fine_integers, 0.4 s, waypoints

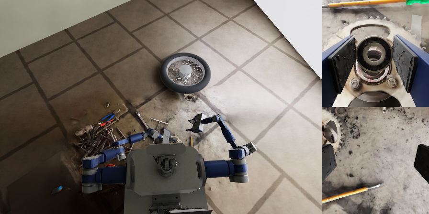R 451 -249 175, 20 50 -84, 93 -38 0, 86. L 321 -115 99, -12 -67 -74, -98 18 1, 39. Camera -140 31 1600, 49 -3 -87, -6 -100 0
45074,-24947,17490,-22799,-15358,-6676,8600,32145,-11461,9865,16050,-19144,6191,3879

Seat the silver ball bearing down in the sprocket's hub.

45068,-24871,17530,-22871,-15279,-6766,8600,32177,-11175,9365,15955,-19056,6197,0
